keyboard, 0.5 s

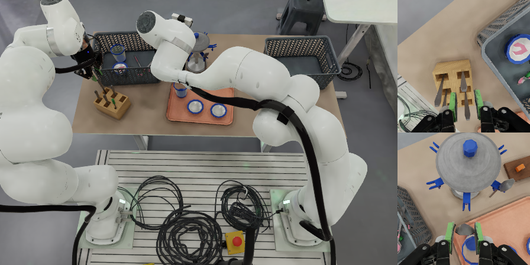R -70 865 791, 24 87 42, 88 -1 -48, 28. L -414 883 701, 6 100 -3, 47 0 88, 27. Camera 1047, 1 89 45, 100 -1 0

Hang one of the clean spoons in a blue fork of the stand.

R> d4 f10 w6 i1 e1 l1 x28 L> x1
